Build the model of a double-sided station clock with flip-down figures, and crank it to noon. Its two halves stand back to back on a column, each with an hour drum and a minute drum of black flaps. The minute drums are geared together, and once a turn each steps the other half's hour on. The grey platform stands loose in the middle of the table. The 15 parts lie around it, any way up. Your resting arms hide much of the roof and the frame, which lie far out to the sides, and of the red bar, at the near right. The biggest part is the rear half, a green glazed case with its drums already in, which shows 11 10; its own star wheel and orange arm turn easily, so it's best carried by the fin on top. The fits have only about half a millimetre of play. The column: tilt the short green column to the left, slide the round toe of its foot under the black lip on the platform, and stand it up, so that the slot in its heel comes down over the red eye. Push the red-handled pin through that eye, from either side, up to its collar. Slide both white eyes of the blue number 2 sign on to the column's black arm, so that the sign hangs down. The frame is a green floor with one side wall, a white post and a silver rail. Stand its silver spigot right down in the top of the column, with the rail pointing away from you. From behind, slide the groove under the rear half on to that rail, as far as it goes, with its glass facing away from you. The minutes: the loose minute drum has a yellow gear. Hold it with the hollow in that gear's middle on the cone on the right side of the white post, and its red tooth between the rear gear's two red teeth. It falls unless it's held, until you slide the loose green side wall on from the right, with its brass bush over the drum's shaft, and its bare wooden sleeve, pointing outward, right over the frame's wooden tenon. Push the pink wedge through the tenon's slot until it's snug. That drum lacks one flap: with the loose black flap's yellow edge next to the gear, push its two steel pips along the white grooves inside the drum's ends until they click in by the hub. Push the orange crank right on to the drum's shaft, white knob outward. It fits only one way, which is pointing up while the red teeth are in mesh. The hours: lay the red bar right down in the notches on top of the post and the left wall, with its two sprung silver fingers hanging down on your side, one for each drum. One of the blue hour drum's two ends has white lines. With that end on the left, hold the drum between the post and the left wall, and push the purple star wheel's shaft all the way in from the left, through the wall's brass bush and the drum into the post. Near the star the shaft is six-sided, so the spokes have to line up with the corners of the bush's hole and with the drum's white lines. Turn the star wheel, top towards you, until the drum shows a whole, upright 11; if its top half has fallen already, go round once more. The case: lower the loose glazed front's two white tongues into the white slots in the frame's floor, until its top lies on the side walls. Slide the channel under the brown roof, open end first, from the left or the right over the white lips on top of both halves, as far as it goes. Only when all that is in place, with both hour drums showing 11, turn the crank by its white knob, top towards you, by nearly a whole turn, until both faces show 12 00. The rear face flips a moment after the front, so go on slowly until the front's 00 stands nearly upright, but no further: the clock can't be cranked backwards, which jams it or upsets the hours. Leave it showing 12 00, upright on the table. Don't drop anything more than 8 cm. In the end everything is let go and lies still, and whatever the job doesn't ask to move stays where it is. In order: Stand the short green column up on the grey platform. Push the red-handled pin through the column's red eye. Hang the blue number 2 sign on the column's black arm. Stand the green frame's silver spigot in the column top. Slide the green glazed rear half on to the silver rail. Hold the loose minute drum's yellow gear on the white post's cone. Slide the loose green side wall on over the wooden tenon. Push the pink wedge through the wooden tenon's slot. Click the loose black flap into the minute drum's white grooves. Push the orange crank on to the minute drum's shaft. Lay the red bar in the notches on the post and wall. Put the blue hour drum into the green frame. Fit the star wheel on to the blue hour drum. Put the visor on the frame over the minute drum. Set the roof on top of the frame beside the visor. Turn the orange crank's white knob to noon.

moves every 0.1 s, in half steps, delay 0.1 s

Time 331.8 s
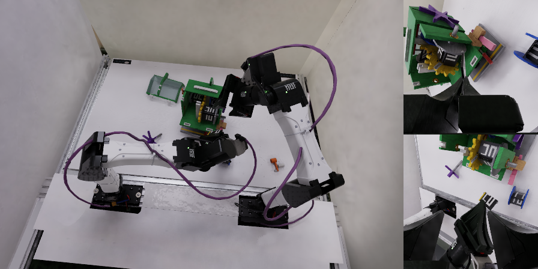C562 R520648356452574548584554502070 L517679348539547579529576441002

R509492503512490472500 L449502522544504556498
R523500495507496481500 L453496524543504552499
R519492494509498488500 L456488522542504549498
R513488498509498493500 L467482516532500535499
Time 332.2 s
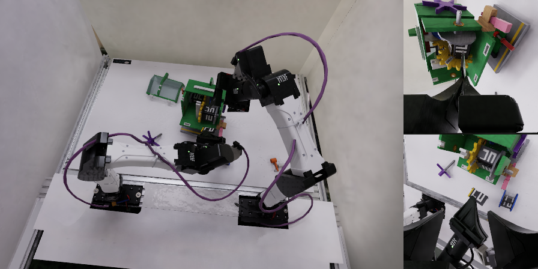C562 R519648358457577547590544509070 L511681351531542585505589455002

R511486500508498495500 L476482519524498521498
R507486498508498496500 L482482521517496511499
R504486499507498498500 L484492522512496507498
R503492499 L482500526511496506498
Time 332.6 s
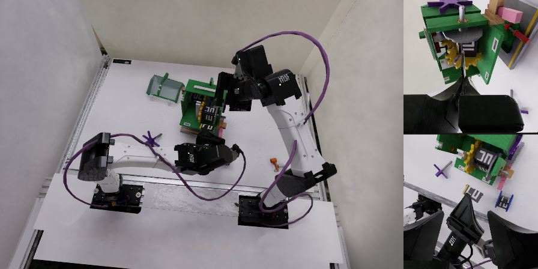C562 R521647358459577549591541511070 L510679354529537588494593463002

R501496498 L483502524509496505498
R499496497 L486506522509496505498
R499496497 L487506519507496505499
R499496497 L487508512507496505499
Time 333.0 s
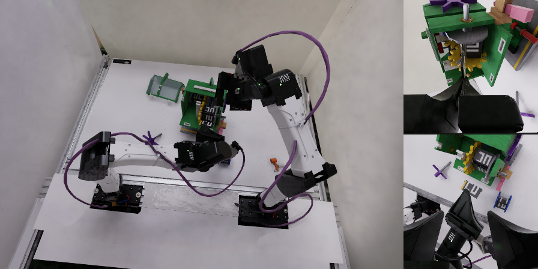C562 R521647358460577549591540512070 L510679357528535589493594466002

R499496497 L487510508505496504499
R499496497 L486512503505496504499
R499496497 L486514503502496505499
L484514503502496505499
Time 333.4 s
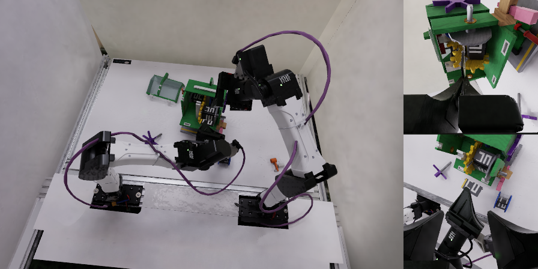C562 R521647358459577550591540512070 L510678358528534590493594467002

L484514503502496505499
L487510502502496505498
L489504502
L495496502
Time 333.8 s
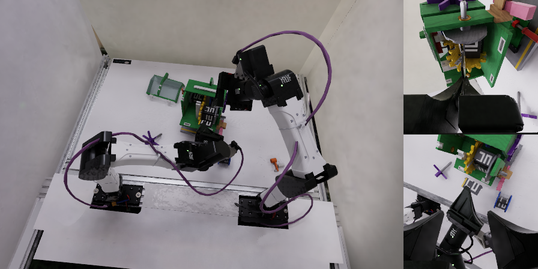C562 R521646357459577550591540512070 L509680358527534590491594467002

L496498501
hold
hold
hold
